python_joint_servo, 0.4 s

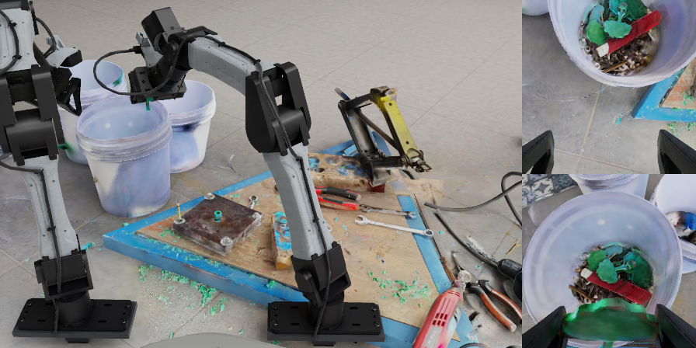R joints 42 116 117 -45 -3 10, 407 145 257, 50 52 -69, 59 -79 -16, 60. L joints 22 94 106 -86 18 39, 328 305 271, 37 -18 -91, -34 -94 5, 73. Camera -747 -125 835, 83 1 -56, 2 -100 0
right.servo_j([0.728, 2.023, 2.050, -0.794, -0.051, 0.178])
right.gripper.move(0.060)
left.servo_j([0.384, 1.640, 1.856, -1.495, 0.310, 0.677])
left.gripper.move(0.073)

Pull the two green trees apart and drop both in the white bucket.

right.servo_j([0.775, 2.367, 2.488, -0.916, -0.016, -0.013])
right.gripper.move(0.055)
left.servo_j([0.674, 1.526, 1.771, -1.557, 0.493, 1.032])
left.gripper.move(0.074)
